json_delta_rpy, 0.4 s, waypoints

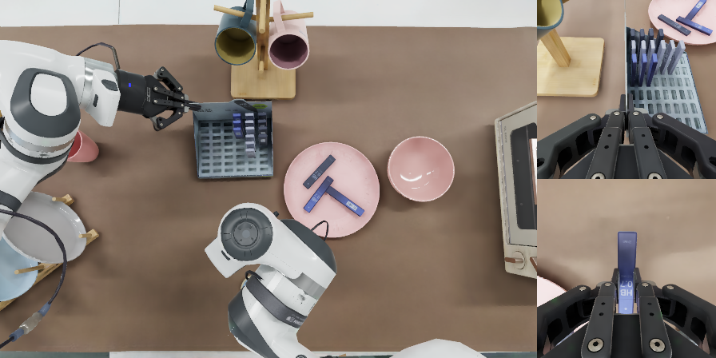R 416 18 53, -3 -4 -100, 10 99 -4, 17. L 681 155 130, 1 -77 -63, -100 -1 0, 3. Camera 439 -1 854, 12 0 -99, -1 -100 0

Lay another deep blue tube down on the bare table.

{"right": {"position": {"x": 19.1, "y": 18.6, "z": -18.3}, "rotation": {"roll": 2.3, "pitch": -1.5, "yaw": 2.1}, "grip": 0.00}, "left": {"position": {"x": 0.3, "y": 5.0, "z": -2.9}, "rotation": {"roll": 0.6, "pitch": 0.5, "yaw": -0.2}, "grip": 0.00}}
